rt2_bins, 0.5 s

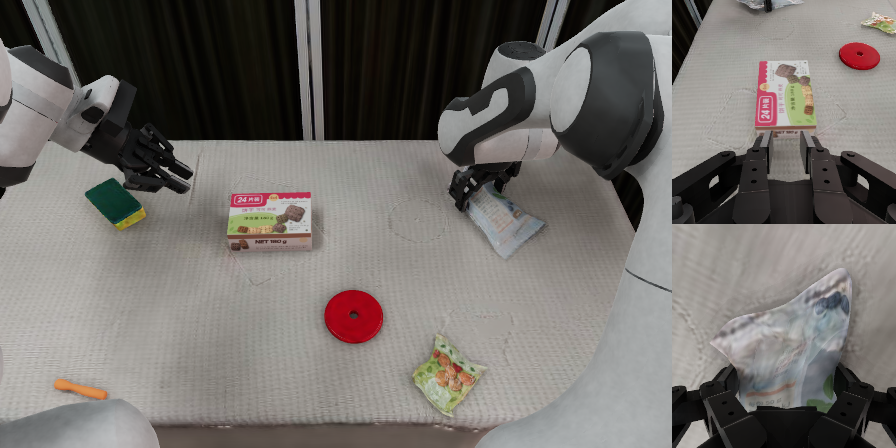R 635 -275 13, 0 0 -100, 50 -87 0, 78. L 544 257 146, 3 -72 -69, -100 -4 0, 25. Camera -112 -25 837, 63 2 -77, 3 -100 0

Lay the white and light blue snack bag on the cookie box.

0 122 154 161 129 129 90 140 128 128 128 128 128 128 181
